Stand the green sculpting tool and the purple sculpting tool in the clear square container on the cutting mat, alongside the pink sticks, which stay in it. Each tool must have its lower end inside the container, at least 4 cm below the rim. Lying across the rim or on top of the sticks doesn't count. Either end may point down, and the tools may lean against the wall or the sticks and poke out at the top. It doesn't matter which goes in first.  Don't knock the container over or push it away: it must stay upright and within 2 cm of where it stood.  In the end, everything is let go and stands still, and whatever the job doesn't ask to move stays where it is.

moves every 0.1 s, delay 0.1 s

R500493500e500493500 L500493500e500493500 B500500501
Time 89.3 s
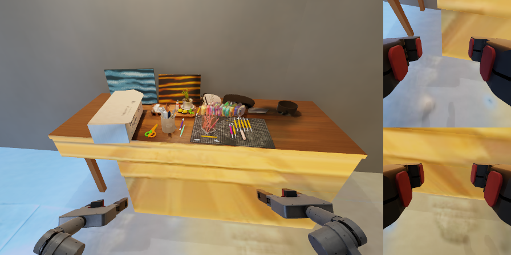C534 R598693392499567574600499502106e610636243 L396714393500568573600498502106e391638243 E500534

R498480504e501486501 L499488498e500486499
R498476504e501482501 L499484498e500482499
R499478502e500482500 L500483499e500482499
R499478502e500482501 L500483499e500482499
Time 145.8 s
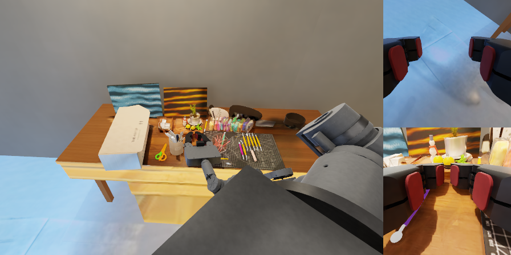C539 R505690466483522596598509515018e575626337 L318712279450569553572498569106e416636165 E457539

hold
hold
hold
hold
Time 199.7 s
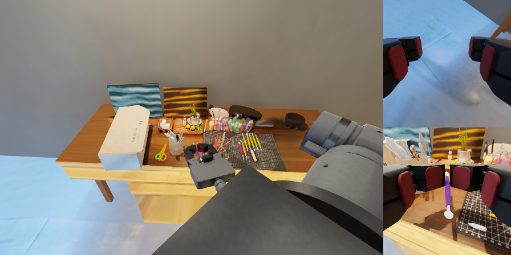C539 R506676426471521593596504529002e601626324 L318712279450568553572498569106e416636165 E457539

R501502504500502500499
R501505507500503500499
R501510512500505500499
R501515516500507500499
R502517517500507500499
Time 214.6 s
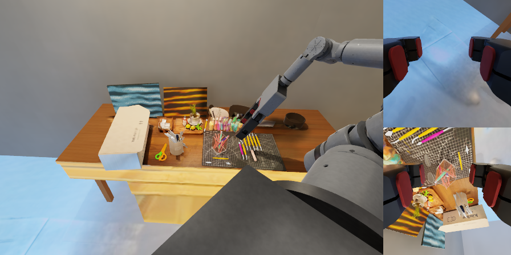C539 R565645426462591515460499408106e637536348 L318712279450568553572498569106e416636165 E457539

hold
hold
hold
hold
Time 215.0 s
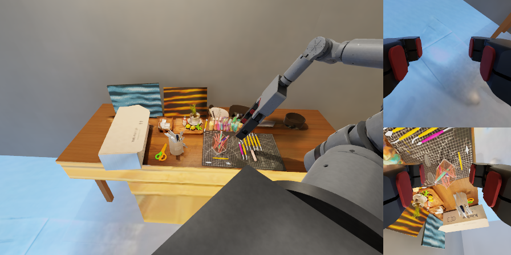C539 R565645426462591515460499408106e637536348 L318712279450568553572498569106e416636165 E457539

hold
hold
hold
hold
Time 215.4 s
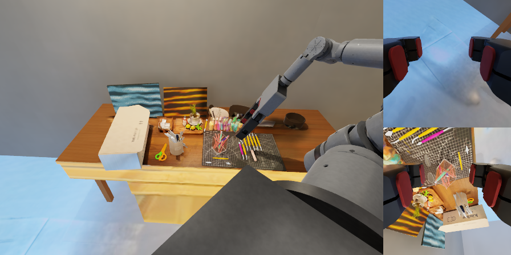C539 R565645426462591515460499408106e637536348 L318712279450568553572498569106e416636165 E457539

hold
hold
hold
hold
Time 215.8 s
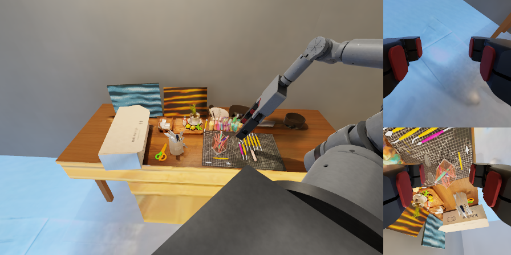C539 R565645426462591515460499408106e637536348 L318712279450568553572498569106e416636165 E457539

done
